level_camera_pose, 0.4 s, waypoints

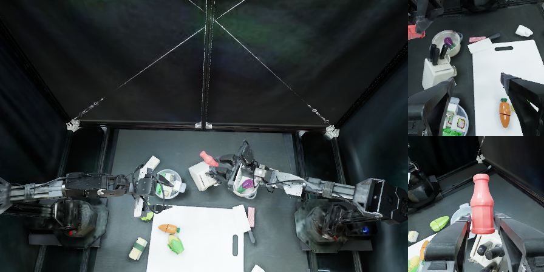R 60 1011 381, -91 23 35, 40 22 89, 28. L -87 987 259, 86 52 -1, -5 7 -100, 60. Camera 1256, 2 90 44, 100 -2 0
R515753345409523535540522589028 L478747315586552499495507400060

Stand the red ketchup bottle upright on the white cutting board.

R510753329404512525527514595000 L483742314584554492488503401060
